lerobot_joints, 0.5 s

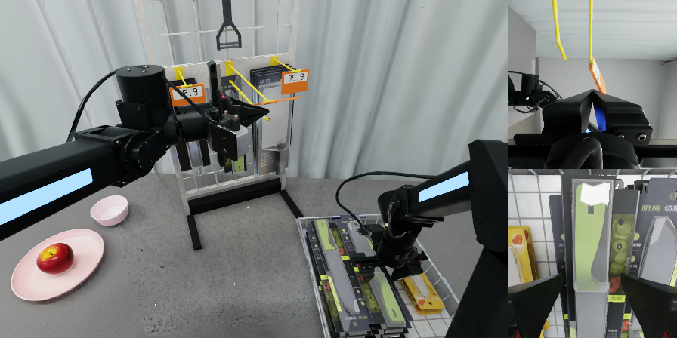R joints -12 106 52 -36 1 -12, 273 -314 108, -1 0 -100, 0 100 0, 66. L joints -22 87 72 12 50 91, 358 -32 517, 31 -95 -2, 2 -1 100, 0. Camera -57 3 709, 80 -4 -60, -6 -100 -1
{"right_j1.pos": -12.3, "right_j2.pos": 105.8, "right_j3.pos": 51.6, "right_j4.pos": -36.5, "right_j5.pos": 0.5, "right_j6.pos": -12.0, "right_grip.pos": 77, "left_j1.pos": -22.1, "left_j2.pos": 87.2, "left_j3.pos": 72.4, "left_j4.pos": 12.4, "left_j5.pos": 50.1, "left_j6.pos": 90.9, "left_grip.pos": 0}

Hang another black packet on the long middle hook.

{"right_j1.pos": -12.3, "right_j2.pos": 106.7, "right_j3.pos": 51.3, "right_j4.pos": -35.4, "right_j5.pos": 0.2, "right_j6.pos": -12.0, "right_grip.pos": 73, "left_j1.pos": -22.1, "left_j2.pos": 87.2, "left_j3.pos": 72.4, "left_j4.pos": 12.4, "left_j5.pos": 50.1, "left_j6.pos": 90.9, "left_grip.pos": 0}
